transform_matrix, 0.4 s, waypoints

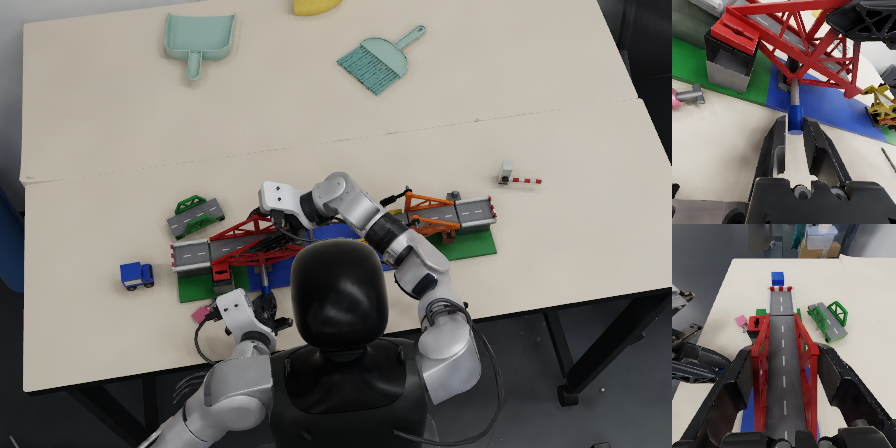R 320 119 100, -6 86 -51, 100 6 -1, 52. L 234 111 34, 89 -17 -42, 6 -88 48, 16. Camera -355 48 1332, 48 -5 -87, -10 -100 0
right matrix: -0.025 0.998 -0.059 0.320 0.507 0.064 0.859 0.119 0.861 -0.008 -0.508 0.100; gripper: 0.052
left matrix: 0.454 0.058 0.889 0.234 0.448 -0.878 -0.171 0.111 0.770 0.476 -0.425 0.034; gripper: 0.016

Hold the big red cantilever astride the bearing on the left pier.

right gripper: 0.038
left matrix: 0.454 0.059 0.889 0.259 0.450 -0.877 -0.171 0.113 0.769 0.477 -0.424 0.034; gripper: 0.000
